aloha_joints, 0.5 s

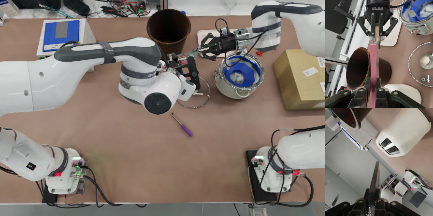R joints -3 9 19 -127 85 108 0, 464 -139 312, -14 96 -22, -67 -26 -70, 10. L joints -32 2 -38 -118 67 136 -34, 356 -48 375, 76 -24 -61, -65 -31 -69, 9. Camera -94 17 1061, 35 0 -94, -1 -100 -1
[-0.555, 0.044, -0.658, -2.061, 1.177, 2.380, -0.598, 0.10, -0.059, 0.152, 0.339, -2.217, 1.487, 1.877, -0.006, 0.11]

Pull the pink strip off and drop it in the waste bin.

[-0.574, -0.058, -0.673, -2.112, 1.110, 2.370, -0.574, 0.00, -0.059, 0.152, 0.338, -2.217, 1.487, 1.877, -0.006, 0.00]
